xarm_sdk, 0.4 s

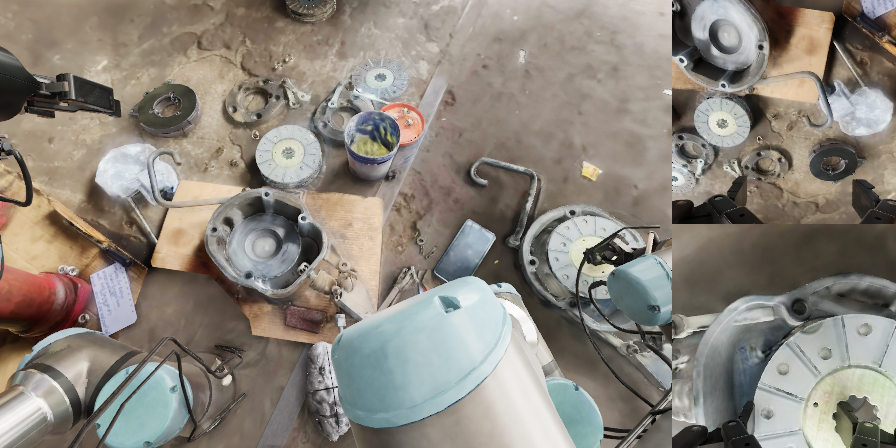R 242 -517 95, 12 -15 -98, 77 63 0, 67. L 377 364 397, 48 0 -88, -2 100 -1, 88. Camera 78 5 744, 37 4 -93, 3 -100 -3
right.set_servo_cartesian([242.3, -517.3, 94.7, 180.0, 11.2, 129.4])
right.set_gripper_position(653)
left.set_servo_cartesian([376.9, 363.9, 396.6, -179.4, 28.7, -178.7])
left.set_gripper_position(850)

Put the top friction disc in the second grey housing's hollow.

right.set_servo_cartesian([247.7, -523.1, 34.8, 180.0, 11.2, 129.1])
right.set_gripper_position(260)
